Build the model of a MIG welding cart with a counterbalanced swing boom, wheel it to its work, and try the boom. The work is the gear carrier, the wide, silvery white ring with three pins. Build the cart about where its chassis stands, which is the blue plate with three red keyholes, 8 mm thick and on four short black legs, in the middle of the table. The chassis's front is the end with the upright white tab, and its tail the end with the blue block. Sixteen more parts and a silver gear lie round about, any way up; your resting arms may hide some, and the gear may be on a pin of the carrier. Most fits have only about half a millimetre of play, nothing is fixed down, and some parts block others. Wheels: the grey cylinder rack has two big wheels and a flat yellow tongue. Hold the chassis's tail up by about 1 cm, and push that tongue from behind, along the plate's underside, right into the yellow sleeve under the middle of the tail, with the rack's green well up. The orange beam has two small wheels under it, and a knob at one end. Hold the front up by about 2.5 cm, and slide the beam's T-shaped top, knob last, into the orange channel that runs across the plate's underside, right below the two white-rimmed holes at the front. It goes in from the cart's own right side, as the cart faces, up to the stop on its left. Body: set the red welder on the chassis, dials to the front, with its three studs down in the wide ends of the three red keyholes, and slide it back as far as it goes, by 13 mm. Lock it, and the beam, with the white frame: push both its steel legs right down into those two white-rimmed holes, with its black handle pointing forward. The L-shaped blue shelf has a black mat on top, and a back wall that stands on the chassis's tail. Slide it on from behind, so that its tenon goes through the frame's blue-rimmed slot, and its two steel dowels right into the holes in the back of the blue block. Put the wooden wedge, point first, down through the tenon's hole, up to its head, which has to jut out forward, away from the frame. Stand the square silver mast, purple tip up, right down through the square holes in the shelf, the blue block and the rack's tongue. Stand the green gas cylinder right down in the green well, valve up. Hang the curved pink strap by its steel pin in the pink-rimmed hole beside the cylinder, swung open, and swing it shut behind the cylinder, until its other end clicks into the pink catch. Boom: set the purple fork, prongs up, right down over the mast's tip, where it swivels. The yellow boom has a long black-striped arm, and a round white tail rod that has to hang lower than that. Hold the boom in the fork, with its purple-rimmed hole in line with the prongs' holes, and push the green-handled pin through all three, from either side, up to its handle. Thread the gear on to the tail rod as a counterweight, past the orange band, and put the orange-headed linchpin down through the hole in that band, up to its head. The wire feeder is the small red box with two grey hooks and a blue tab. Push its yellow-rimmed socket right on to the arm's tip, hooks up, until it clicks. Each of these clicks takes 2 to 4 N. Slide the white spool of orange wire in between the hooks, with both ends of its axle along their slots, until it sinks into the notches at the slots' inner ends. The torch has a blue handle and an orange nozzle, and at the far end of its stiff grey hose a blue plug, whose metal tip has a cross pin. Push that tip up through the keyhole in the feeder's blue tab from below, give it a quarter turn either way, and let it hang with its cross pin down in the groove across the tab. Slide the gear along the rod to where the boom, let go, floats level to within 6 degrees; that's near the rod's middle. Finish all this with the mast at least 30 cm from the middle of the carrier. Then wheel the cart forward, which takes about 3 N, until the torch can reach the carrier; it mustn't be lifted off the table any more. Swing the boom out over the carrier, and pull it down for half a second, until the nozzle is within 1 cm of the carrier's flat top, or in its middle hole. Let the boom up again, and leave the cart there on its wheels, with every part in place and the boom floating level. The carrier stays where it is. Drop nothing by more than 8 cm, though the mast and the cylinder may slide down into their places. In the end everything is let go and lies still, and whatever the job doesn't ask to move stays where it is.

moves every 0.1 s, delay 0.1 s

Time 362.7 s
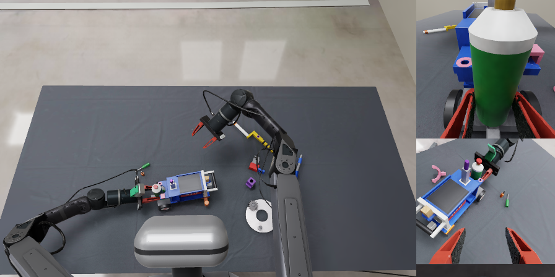C563 R494742370438571466433476570058 L457783330595527518519500402036

L504501500
L504501500
L504501501
L504501501
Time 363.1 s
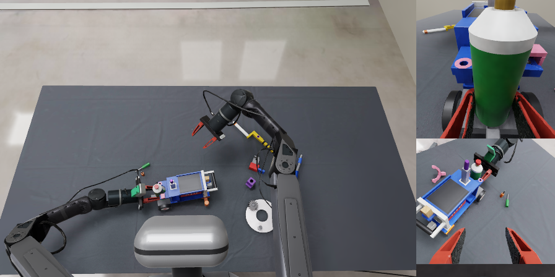C563 R494742370438571466433476570058 L458783331595527518519500402036

L504501500
L504502500
L504502501
L504502501
